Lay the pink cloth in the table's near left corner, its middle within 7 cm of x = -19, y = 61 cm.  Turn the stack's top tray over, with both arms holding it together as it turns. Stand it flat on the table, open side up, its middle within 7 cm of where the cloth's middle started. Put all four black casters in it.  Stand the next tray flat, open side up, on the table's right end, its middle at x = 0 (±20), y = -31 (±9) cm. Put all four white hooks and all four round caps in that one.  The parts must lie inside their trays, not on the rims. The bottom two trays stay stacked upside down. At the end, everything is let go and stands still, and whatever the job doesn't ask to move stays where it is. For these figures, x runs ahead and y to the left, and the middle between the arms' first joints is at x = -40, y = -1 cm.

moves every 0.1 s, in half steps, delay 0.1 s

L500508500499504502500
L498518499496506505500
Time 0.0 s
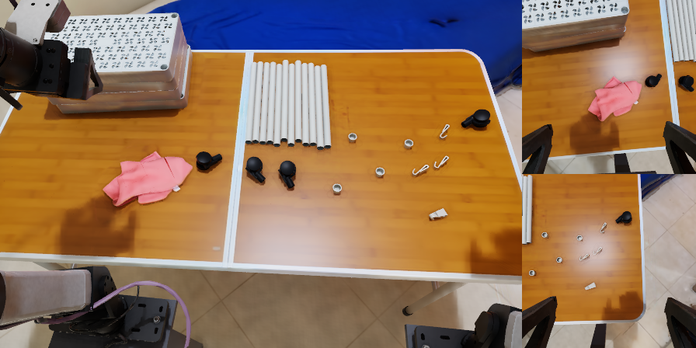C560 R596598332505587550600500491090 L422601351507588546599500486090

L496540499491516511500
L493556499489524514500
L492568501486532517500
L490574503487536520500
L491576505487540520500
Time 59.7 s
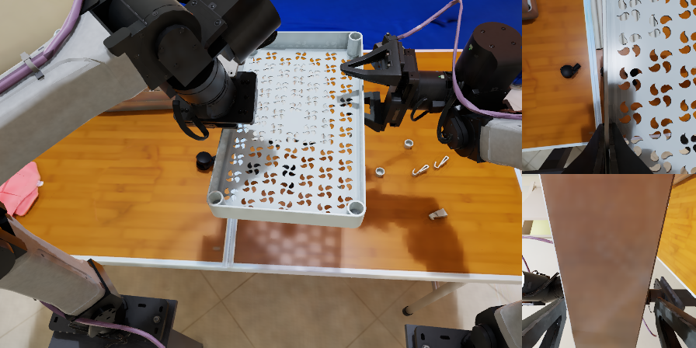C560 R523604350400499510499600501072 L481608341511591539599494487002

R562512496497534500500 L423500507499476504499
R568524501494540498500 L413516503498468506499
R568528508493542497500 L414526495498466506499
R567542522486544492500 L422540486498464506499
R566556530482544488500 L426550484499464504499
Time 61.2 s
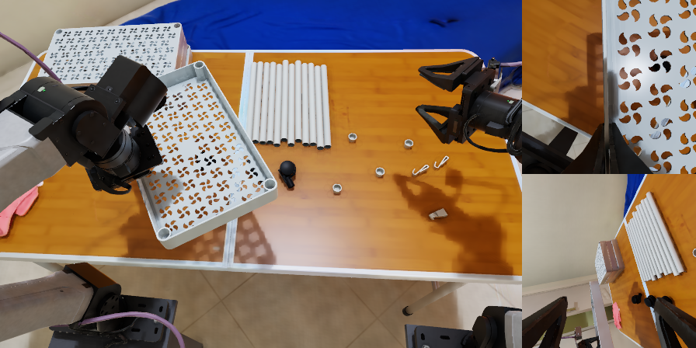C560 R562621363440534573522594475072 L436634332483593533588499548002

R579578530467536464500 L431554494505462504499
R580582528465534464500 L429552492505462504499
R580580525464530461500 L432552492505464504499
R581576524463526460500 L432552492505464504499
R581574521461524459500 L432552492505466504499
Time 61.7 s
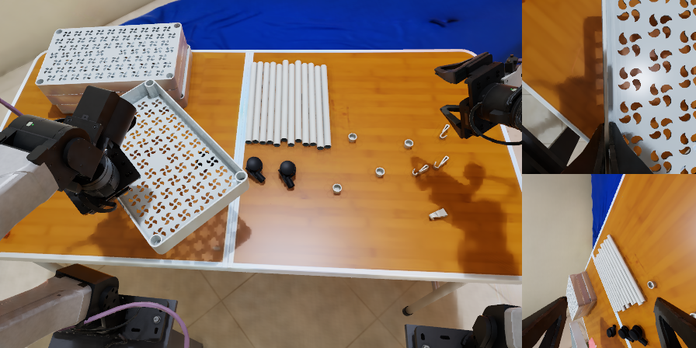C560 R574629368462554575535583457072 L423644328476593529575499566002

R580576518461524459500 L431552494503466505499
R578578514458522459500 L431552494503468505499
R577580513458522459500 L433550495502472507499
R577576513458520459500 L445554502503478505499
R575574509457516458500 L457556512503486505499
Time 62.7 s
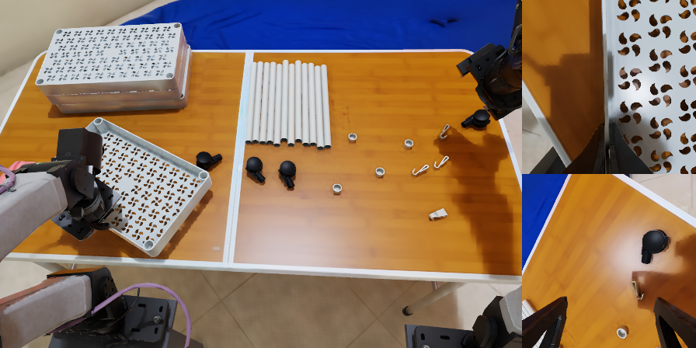C560 R601645382512587547555534424072 L406669327467593519553502585002

R542558482463506476500 L497520523506500502499
R537552483466506478500 L498520512
R534548489471506479500 L498522503
R529548490472504483500 L498522496
R522548485474504484500 L498518496
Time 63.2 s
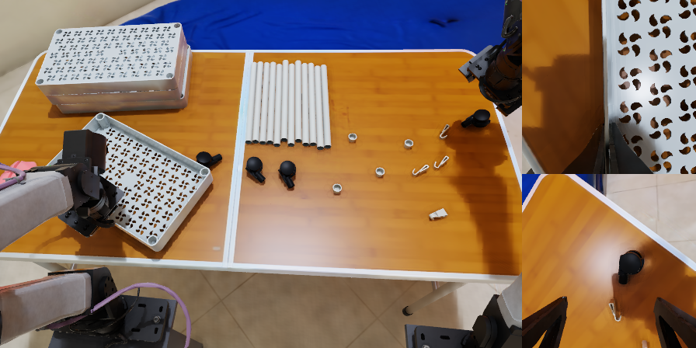C560 R607649382523590536557518420072 L406671330467592523553498585002

R517542485479504488500 L498516496
R516540487480504489500 L498514496
R516540490480504489500 L499512494
R518542494479504488500 L498512493
R513542490481504492500 L498512493
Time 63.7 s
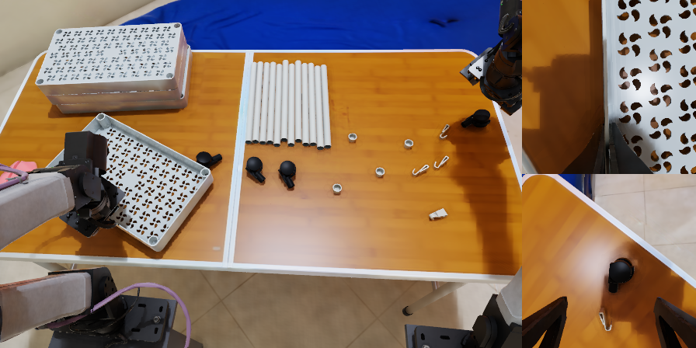C560 R610651383528591531557510418072 L405672330467591523553498585002

R510540485482504493500 L498510493
R504536483485502496500 L498504496
R504534485487502497500
R503534487487502497500
R503534487487504497500
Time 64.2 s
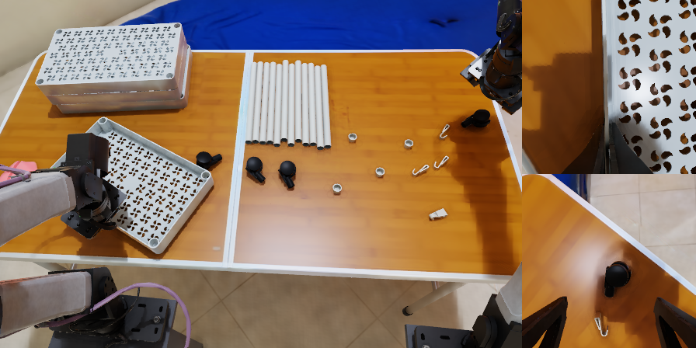C560 R611652383530591528557506418072 L406673329467592521553499585002

R502530488490504497500
R499520492494502498500
R498506496
R497502498
R497502498
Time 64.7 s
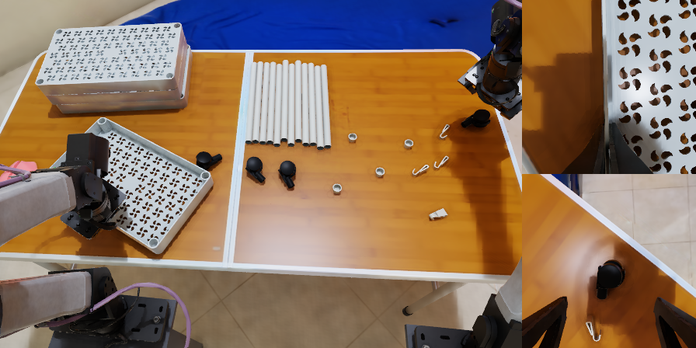C560 R612655382532592523557501418072 L405673329466592521553500585002

R498502496
R500504497
hold
hold
hold
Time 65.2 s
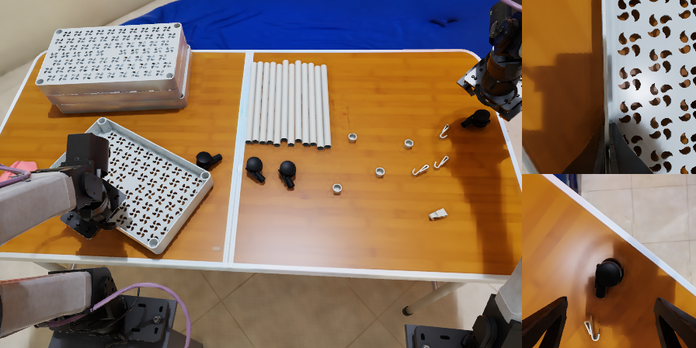C560 R612656381532592522556500417072 L405673329466592521553500585002

R500496503
R499496502
R499496502
hold
R503512502 L500500500500500500531
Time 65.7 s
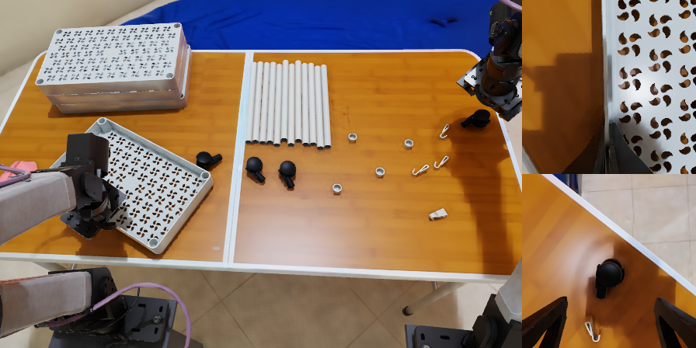C560 R612656381532592523556501417072 L405673329466592521553500585002

R506528505 L500500500500500500531
R513556506499500502500 L501500498500500500520
R519578505496500502500 L501502496
R522590505493500502500 L501502493
R522588502492500504500 L501486493
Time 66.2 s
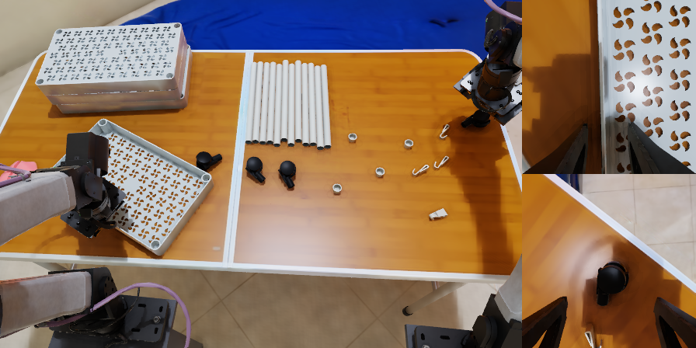C560 R612664382532592523556501417072 L405673330466591522553499585032

R522574505 L502470491
R517546511502498501500 L503452493
R510528513 L504448488
R506518512 L505458481493498499500
R506516512502496501500 L504470475490500500500
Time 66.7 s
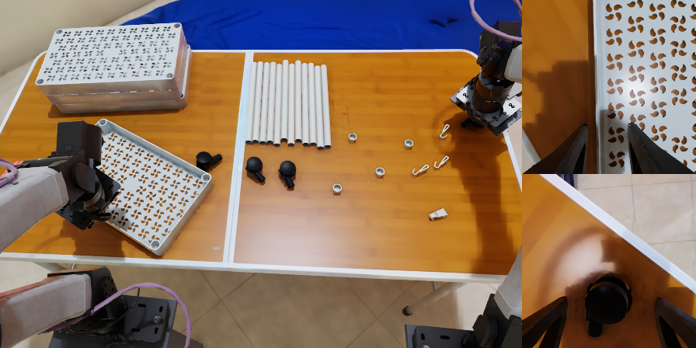C560 R615671383533592523555501417072 L405664332466590526552496585032

R504518511 L504480475490500500500
R504516508 L505482478490500500500
R503516505 L504482483493500499500
R503516502 L504482485
R503518502 L504482485
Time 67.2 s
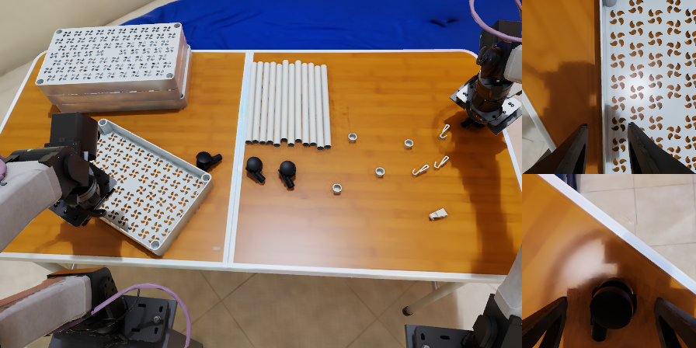C560 R615671384533591524555502417072 L405660330466591523552498585032

R503516502 L503482487
R503514502 L504486488
R503506502 L503492490
R503496505 L503496490
R502492507 L502498491
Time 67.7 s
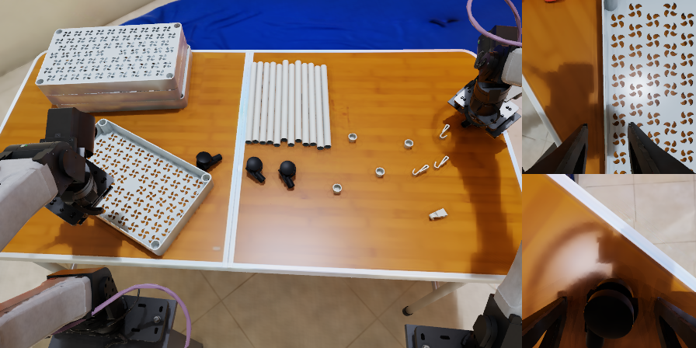C560 R615674384532592522557500418072 L406657330466591522552499585032

R501492506 L503498493
R500496503 L502498494
L501498496
hold
hold
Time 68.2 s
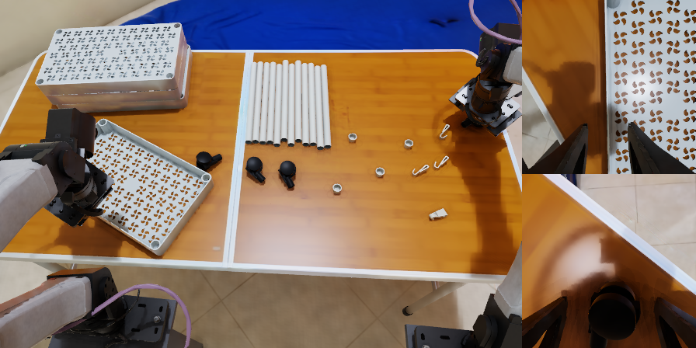C560 R615673385532592523557501418072 L406657329466591521552500585032

hold
hold
hold
R500500500500500500460 L500494503
R500500500500500500460 L501490506502502501500
R500500500500500500460 L502486507
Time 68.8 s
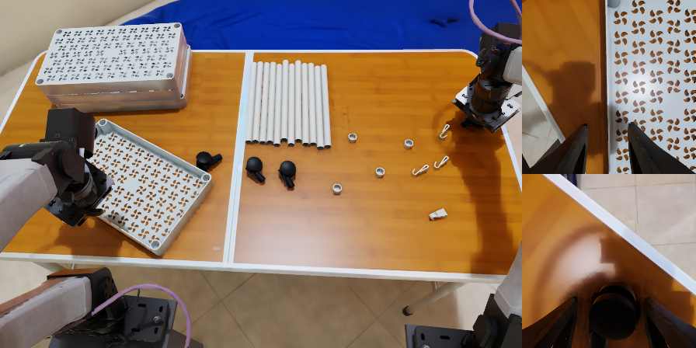C560 R615673385532592523557501418047 L406657329466591521552500585032

R500500500500500500463 L504486508502504501500
R500500500500500500463 L504486508500504503500
R500500500500500500463 L502486507500504503500
R487486494 L503486510500506503500
R475470490 L503484510500506503500
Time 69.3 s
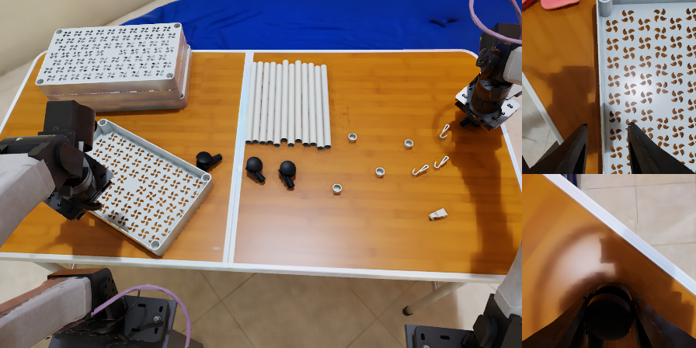C560 R615673385532592523557501418038 L406653331465591524554498584032

R453454483500498500490 L503482512502508504500
R433438475500494500490 L503482515502508504500
R433434475501494498490 L503486512499508504500
R426444474504486498490 L504484514499508504495
R424462470504482498490 L505482517499510504495
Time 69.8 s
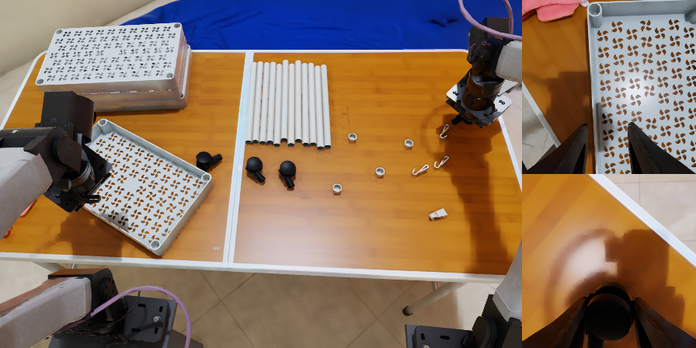C560 R607668383530592524560502420038 L407649334465589528555496583031

R416478464501476498490 L503482518499510504500
R410478472504472498490 L503482518498512506500
R405474481507468498490 L505488519498512506500
R406470484510466500490 L505492522498512506500
R407470485510466500490 L505496522498510506500
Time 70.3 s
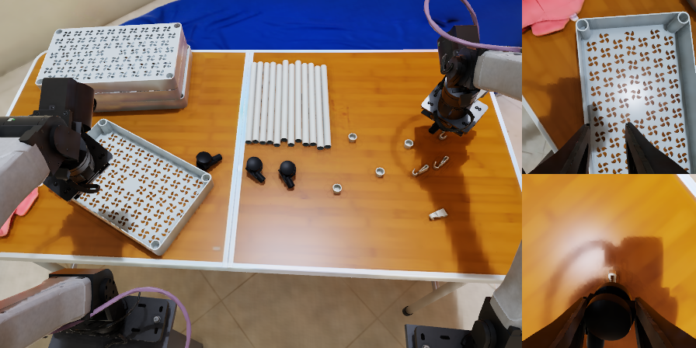C560 R591666377526593527572500431038 L408645338464588531559495581027

R407472482509466502490 L506494525499510504500
R407474482509466502490 L506492528501510506500
R407476479509466502490 L505492529503510505500
R407478479509466502490 L505492532503510505495
R408478478509468502490 L505492532503508505495
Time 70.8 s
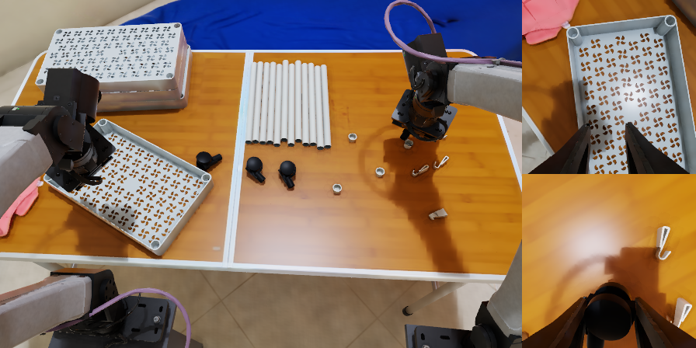C560 R571664373518592534586502450038 L409643341464587533563496578025

R405478478509466502490 L507492536503508505495
R406476476509466502490 L507492536503510505500
R406476476509466502490 L505494535503510505500
R409476476509466502490 L505492535503510505500
R408478475509466502490 L507492536503510505500
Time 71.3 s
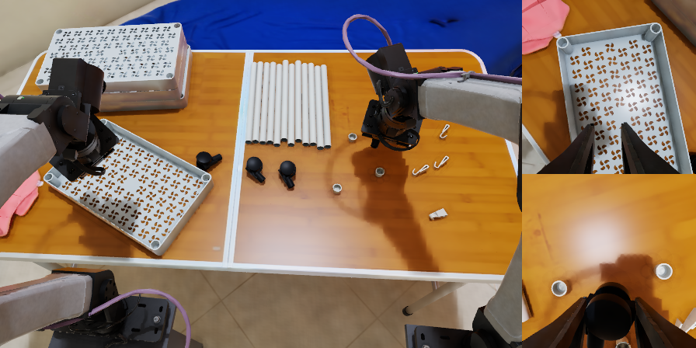C560 R555663369511592539595503467038 L410641346463586535565497576021

R409478473509468502490 L507492536503510505500
R409478473507468503490 L507492536505508507500
R409478473507468503490 L505494535505508507500
R409478473507466503490 L507492536505508507500
R406474476509466505490 L506492538505510504500
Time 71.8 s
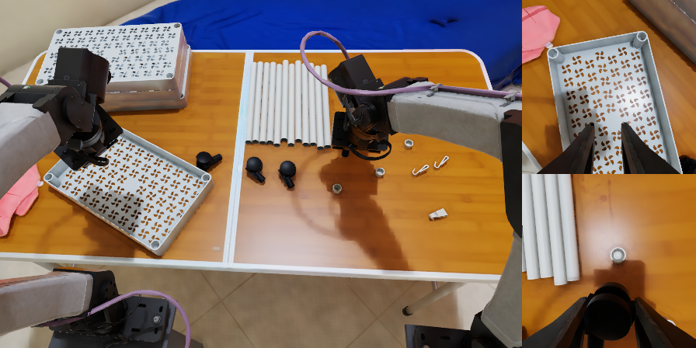C560 R536662364502591541599503490038 L412639351462584538568497574021

R405474478509466505490 L506492538505510504500
R403472481511466506490 L506492538505510504495
R400470484511466506490 L507494536503510505495
R400472487511466506490 L508494537503510505500
R400478484509466505490 L508494537505510507500
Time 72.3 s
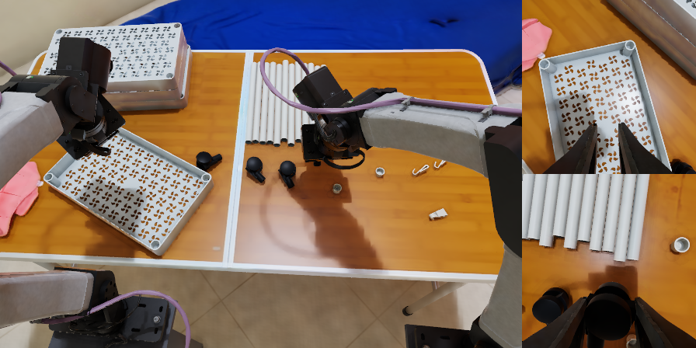C560 R520660360492590543599504509038 L412637355463583541570496571016

R400488481507464503490 L508492537505508507500
R402496478506466502490 L507492536506508505500
R401496477506464502490 L506492538505508504500
R401492477506464502490 L506492538505510504500
R402490478507464503490 L507492539503510505500
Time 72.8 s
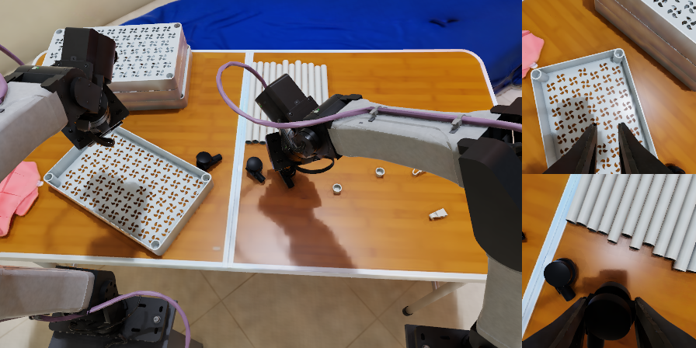C560 R500658356481588543594504533038 L414635361462582544572496569016

R401490477506464505490 L507494539505510507495
R402492475505464504490 L508494537505508507495
R402494475505466504490 L508494537505508507500
R402494473506464502490 L507492539505508507500
R403496468504464501490 L507492539506508505500
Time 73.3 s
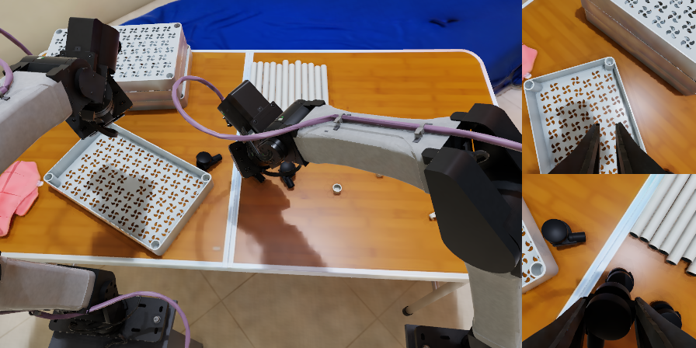C560 R482656352470586541585504552038 L415634365462580547575497566012

R405496468504464501490 L507492539506510505500
R407498466504464501490 L510494539503510505500
R408498465503464500490 L509492540503510505500
R408498465503464500490 L509494540505510507500
R406500464503462500490 L508494537506508505500
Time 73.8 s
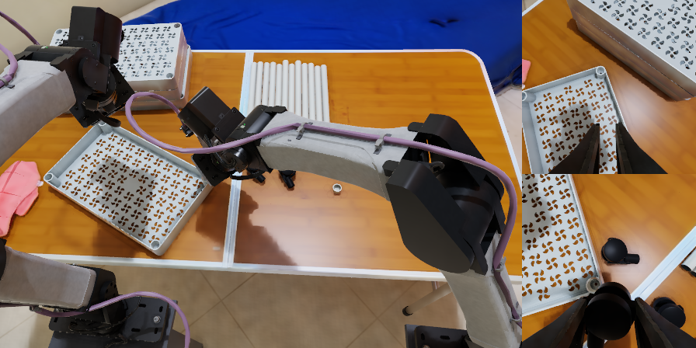C560 R464654349461584538573503568038 L416631370462578549577497564012

R409500460503462500490 L510494539506508505500
R412502460503462500490 L509492540506508505500
R414506460501464498490 L510492542505508507500
R417510459501464498490 L509494540505510507500
R435534466500472497490 L509494540505510507500
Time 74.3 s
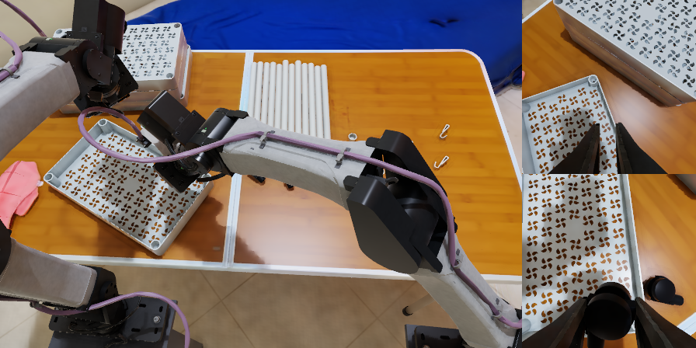C560 R448653346453582533559501581038 L417630374462577552578497562012

R452556470500478497490 L508494537505508507500
R473572479498486496490 L508494537505508504495
R480570487498490499490 L508496535505508504495
R479556491499492502490 L508498532505508504500
R480544489499494504490 L507500526505506504500
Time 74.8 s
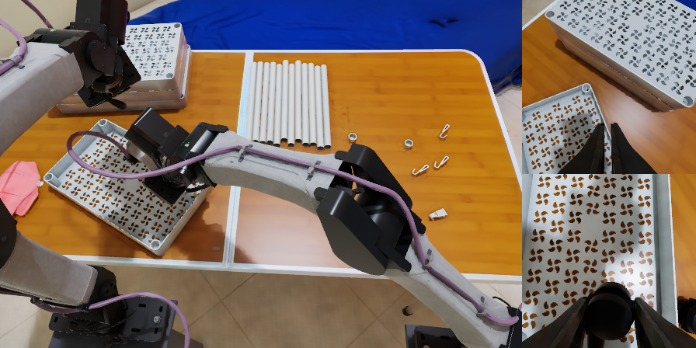C560 R441662343453584528551500586038 L418628379462575554580498559005

R483540489499496504490 L508500529505506504500
R485538490 L508498529505506504500
R486538489 L508498532505506504500
R487538487 L508498529505506504500
R490530487499496502523 L509498530505506504500
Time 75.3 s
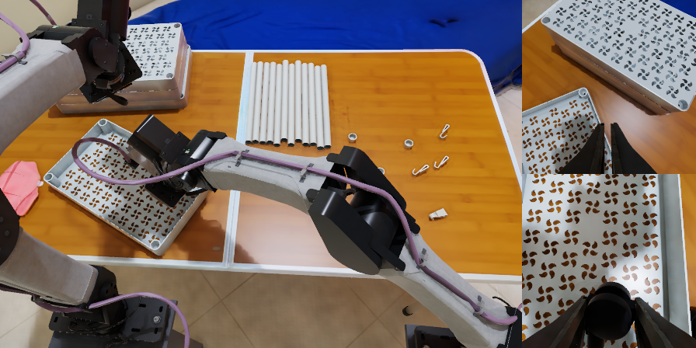C560 R440666344452583529550500586038 L418627381462574556581497558005

R491524485499496502523 L508498532503508505500
R494520485497496500521 L508498532503508505500
R494520485 L506500528503506502500
R494520485 L505502522503504502500
R494520485 L505502519
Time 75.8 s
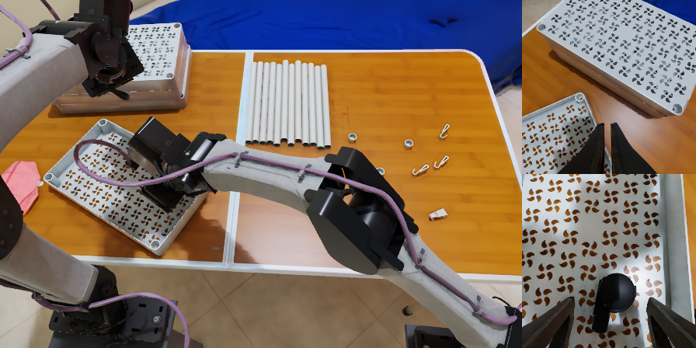C560 R440667344451582529550500586060 L419626383462573557582498557005

R494520485 L505504517
R494518485 L505504517
R496516486 L505506517
R497510490 L504504514
R498504496 L504500511
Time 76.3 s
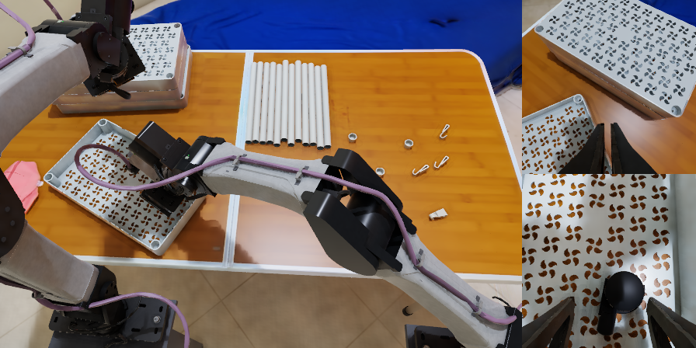C560 R439669342451583527549501587060 L419627385462573557583498556005

L502498507
R500498503
hold
hold
hold
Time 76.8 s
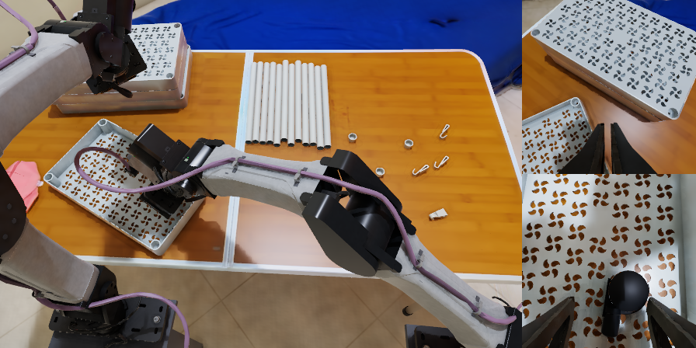C560 R439669342451583527549501587060 L420627386463572558583498556005

L501498506500502500500
L503496512502504501500
R504480501 L505492519
R506462499 L505490522503504502500
R512434497 L505492519
R521404496502502501500 L504494514502504504500
R522380497503504502500 L504496511
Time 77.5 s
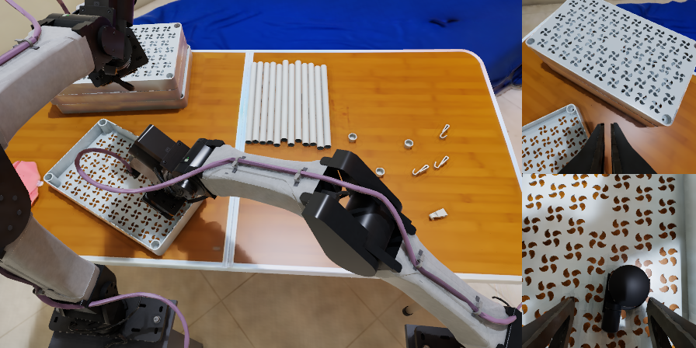C560 R441670341454585525549501587060 L420625390463571560584498554005

R536358500503510505500 L503496510
R552354503504516508500 L503496510
R566366504503520505500 L502496507
R577386503500524503500 L502498507502502501495
R584398511500528500500 L502498504502502501495
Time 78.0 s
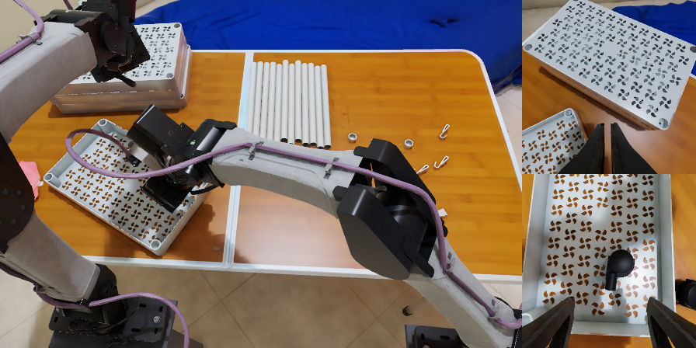C560 R447652338453584527552502586060 L421625392463570561585499553000

R592408512498530499500 L502500504
R572424512500524500500
R572420509502524501500 L502500504
R576416507502526501500 L501500506
R589412504500528500500 L502498507
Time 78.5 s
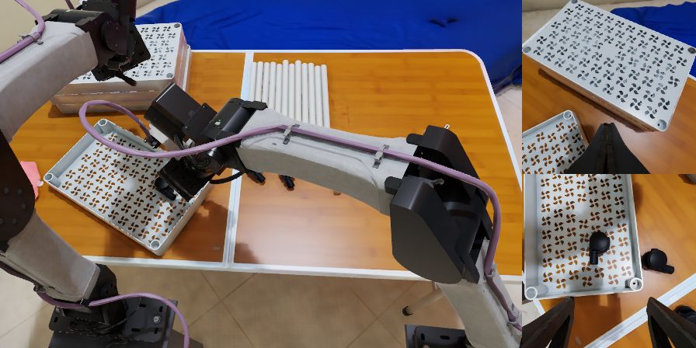C560 R458644339458586529561503579060 L421624392463569562585499552000

R572418509502524501500 L502498504
R575414509503524502500 L506502502502502501500
R580420505502526501500 L513504500503504502500
R594420501498528499500 L518506499505506504500
R577426503500524500500 L514510496
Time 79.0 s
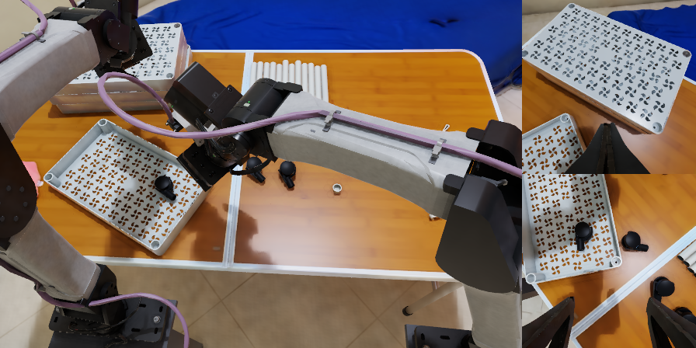C560 R471634339463587533570503571060 L423623394463567564586499551000

R579422504503526500500 L521516493503504505500
R584426501501526498500 L529514492507506508500
R597424498500528497500 L541516494510508510500
R582432499501524498500 L529510492509506507500
R585430499501524498500 L529506495514506508500
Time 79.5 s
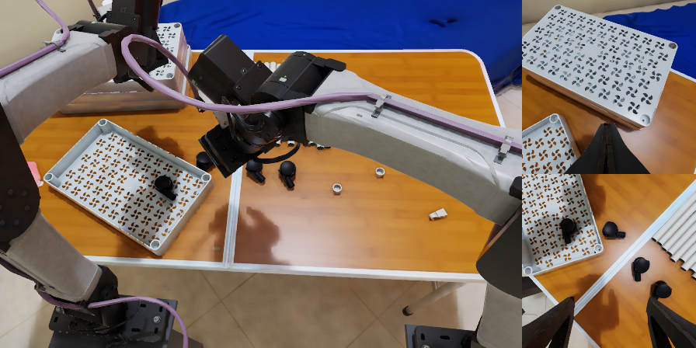C560 R482625339466587535577504564060 L430627394464565567589501546000

R588430496501526498500 L531502497515506510500
R599428495500528497500 L542504495517508511500
R585436496501524498500 L534498496515506507500
R589436494501526498500 L535500497518504509500
R595440494501526498500 L540504498520504511500
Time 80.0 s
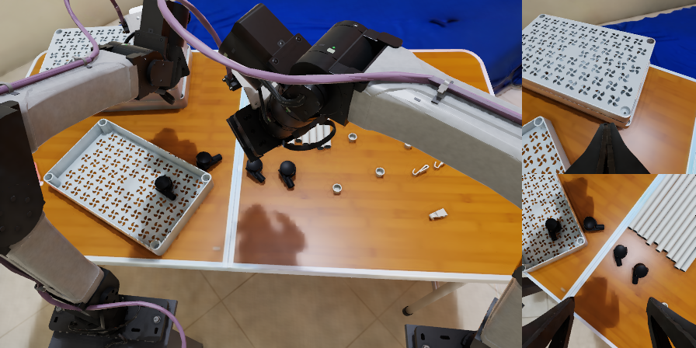C560 R494617339472588538584504554060 L439629394465556575591503541000

R589446494501526498500 L538508497517504511500
R599452495501528498500 L551516500517508514500
R604464491500530497500 L554522502520506516500
R613476490498530496500 L547538509522506517500
R616478490498532496500 L535548517523506519500
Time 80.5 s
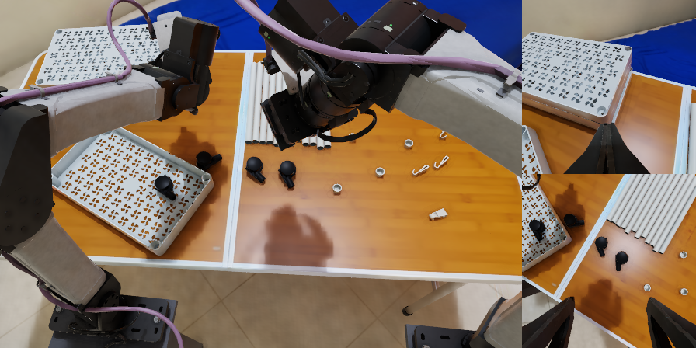C560 R509612339478589539591504542060 L451632394466544583594508535000

R616476490501532496500 L505554532526504518500
R614476489502532497500 L488556544528504517500
R608478489502532497500 L483550547530506514500
R610478488501532498500 L475538557528504510500
R610480488500532497500 L473528560526504506500
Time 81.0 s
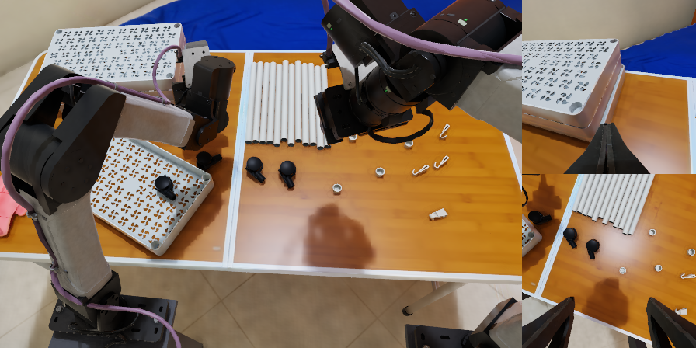C560 R526612339485590540596504527060 L452646400464532588593516532000

R606482485500530497500 L475520560523506503500
R599482485500528497500 L481510559518508499500
R585482483500524497500 L488498554514508498500
R575482483500520497500 L491494547511508496500
R552484483502514497500 L496494530508508496500
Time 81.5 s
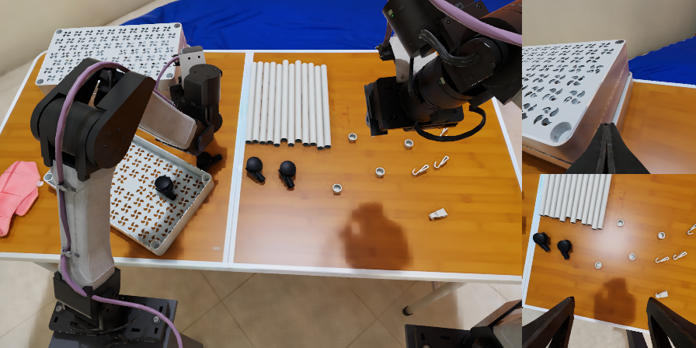C560 R544611339493591541599503510060 L446652411463523590593516534000

R546486481501512498500 L498504519504506498500
R543484481501510498500 L498508512501506498500
R545482485501512498500 L498508512
R542482482502510497500 L497506510
R536484480501508498500 L495506509
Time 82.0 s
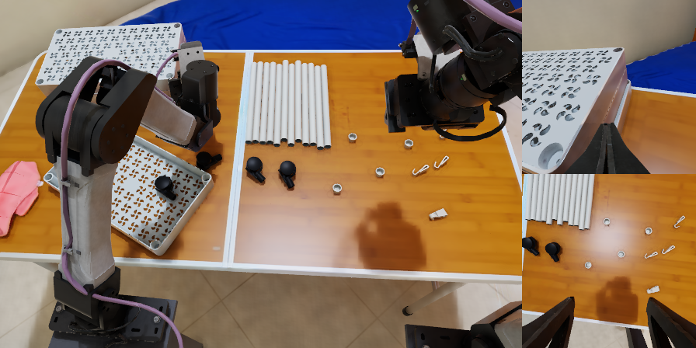C560 R549611339496591540600503504060 L446652413464521591593515533000

R536484480501508498500 L495508509
R538484482501508498500 L495510509
R535484482501506498500 L495508509
R526486480 L497508507
R519484482 L498506506
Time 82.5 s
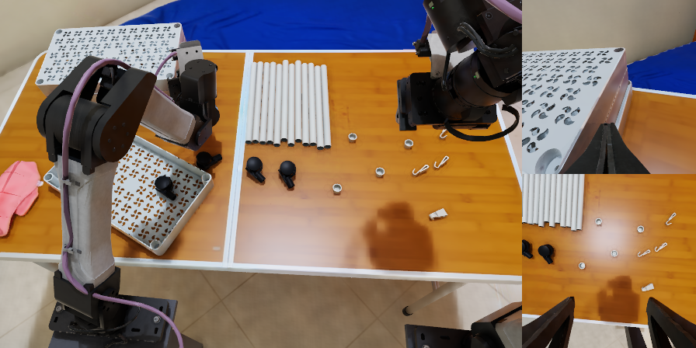C560 R553611339498592540600502500060 L445653414464521591593515534000

R515484481 L499506504
R515484481 L499506504
R515484481 L499506504
R515484481 L499506504
R512486484 L499504502
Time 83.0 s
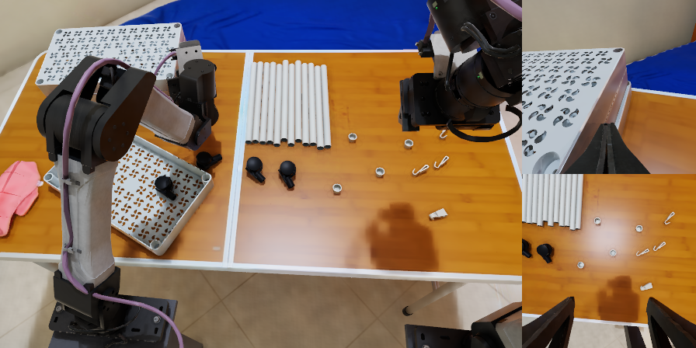C560 R554610338498591540600503500060 L445653414465521591593515532000

R509492489
R505498497
hold
hold
hold
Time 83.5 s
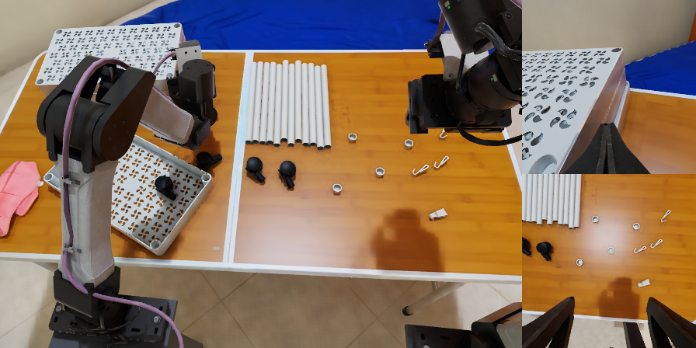C560 R555609336498591541600503500060 L446653415466521592594514531000

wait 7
R509500502501504498500 L500502497500500500526
R516500502501506498500 L500500497500500500526
R536500500498510499496 L494500498500496500540
R550500499498514499500 L490498497500492500527
R548500495498512499500 L482498493500488500538
R536500490497508500500 L478500490500484500525
